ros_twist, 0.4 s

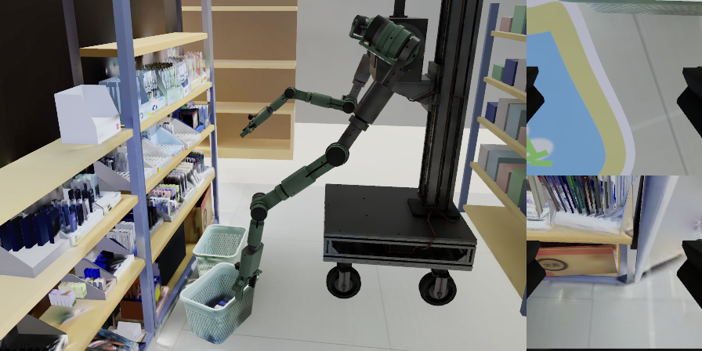R 734 -416 559, 75 3 -67, 3 -100 -1, 75. L 560 543 239, 16 -7 -98, -38 -93 0, 75. Base. Camera 313 1922 1194, 12 -93 -34, -99 -13 0

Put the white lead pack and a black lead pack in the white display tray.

right_twist: {linear: {x: 0.000, y: 0.000, z: 0.000}, angular: {x: 0.00, y: 0.00, z: 0.00}}
right_gripper: {position: 0.075}
left_twist: {linear: {x: 0.000, y: 0.000, z: 0.000}, angular: {x: 0.00, y: 0.00, z: 0.00}}
left_gripper: {position: 0.075}
cmd_vel: {linear: {x: 0.032, y: -0.040}, angular: {z: 0.000}}
